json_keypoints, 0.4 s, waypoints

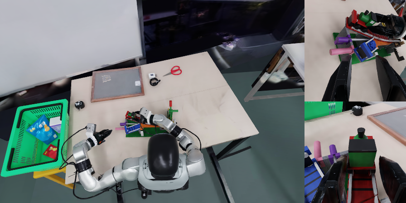R 327 157 119, 33 90 -29, 94 -34 -1, 42. L 209 291 177, 68 -60 -42, -31 -75 58, 29. Camera -153 31 1095, 51 2 -86, -1 -100 -2
{"right": {"points": [287.9, 48.4, 153.8, 297.8, 167.1, 119.8, 356.0, 145.9, 119.1]}, "left": {"points": [127.3, 362.9, 226.8, 201.4, 272.2, 191.1, 216.4, 308.8, 162.6]}}

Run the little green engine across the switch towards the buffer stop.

{"right": {"points": [289.0, 48.8, 157.5, 297.5, 168.1, 124.6, 357.0, 147.0, 124.0]}, "left": {"points": [126.4, 362.8, 226.8, 201.0, 272.3, 191.6, 215.8, 309.3, 162.4]}}
